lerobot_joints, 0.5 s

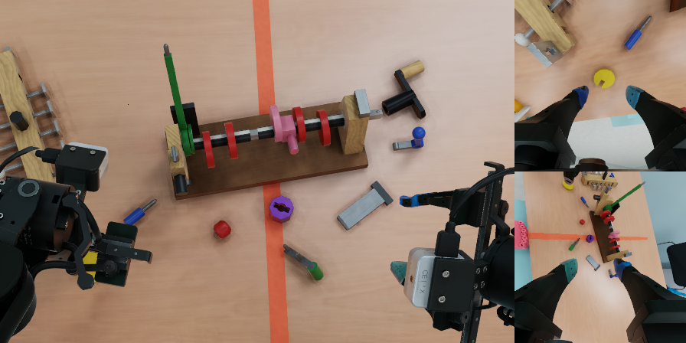R joints -29 63 -13 117 -6 21 4, 198 -121 184, 46 64 -62, 86 -15 48, 53. L joints -15 -40 41 83 -45 12 71, 223 199 50, 0 -1 -100, -24 -97 0, 55. Camera 40 25 918, 30 -2 -95, -6 -100 0
{"right_j1.pos": -29.4, "right_j2.pos": 63.1, "right_j3.pos": -13.4, "right_j4.pos": 117.2, "right_j5.pos": -5.7, "right_j6.pos": 20.7, "right_j7.pos": 3.5, "right_grip.pos": 57, "left_j1.pos": -14.7, "left_j2.pos": -40.1, "left_j3.pos": 40.7, "left_j4.pos": 83.3, "left_j5.pos": -45.3, "left_j6.pos": 12.4, "left_j7.pos": 70.9, "left_grip.pos": 60}

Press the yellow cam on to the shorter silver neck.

{"right_j1.pos": -29.4, "right_j2.pos": 63.1, "right_j3.pos": -13.4, "right_j4.pos": 117.2, "right_j5.pos": -5.7, "right_j6.pos": 20.7, "right_j7.pos": 3.5, "right_grip.pos": 58, "left_j1.pos": -15.0, "left_j2.pos": -38.4, "left_j3.pos": 41.8, "left_j4.pos": 78.9, "left_j5.pos": -44.5, "left_j6.pos": 10.6, "left_j7.pos": 67.5, "left_grip.pos": 60}
